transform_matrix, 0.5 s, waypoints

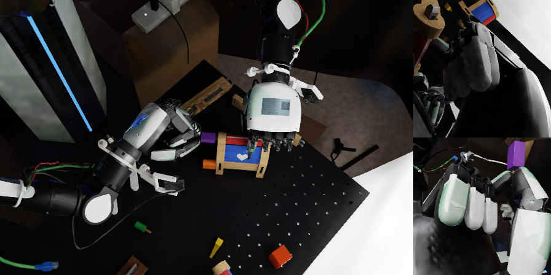R 389 45 118, 15 65 -75, 33 -74 -58, 0, tips 38 84 66, 38 59 69, 23 75 4, 40 72 -8, 55 70 -19. L 472 112 121, -27 -43 -86, 70 -71 14, 16, tips 18 -91 79, 18 -48 81, 14 -73 18, 31 -73 7, 48 -74 -3. Camera 647 -201 913, -28 30 -91, 73 68 0
right matrix: 0.932 0.331 0.150 0.389 0.160 -0.743 0.650 0.045 0.326 -0.582 -0.745 0.118; gripper: 0.000; thumb: 0.038 0.084 0.066; index: 0.038 0.059 0.069; middle: 0.023 0.075 0.004; ring: 0.040 0.072 -0.008; little: 0.055 0.070 -0.019
left matrix: 0.667 0.695 -0.267 0.472 0.561 -0.705 -0.434 0.112 -0.490 0.140 -0.861 0.121; gripper: 0.016; thumb: 0.018 -0.091 0.079; index: 0.018 -0.048 0.081; middle: 0.014 -0.073 0.018; ring: 0.031 -0.073 0.007; little: 0.048 -0.074 -0.003

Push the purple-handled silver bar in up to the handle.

right matrix: 0.930 0.345 0.130 0.383 0.176 -0.726 0.665 0.047 0.323 -0.595 -0.736 0.121; index: 0.039 0.059 0.069
left matrix: 0.665 0.697 -0.268 0.469 0.561 -0.703 -0.437 0.106 -0.493 0.140 -0.859 0.121; gripper: 0.000; thumb: 0.018 -0.092 0.079
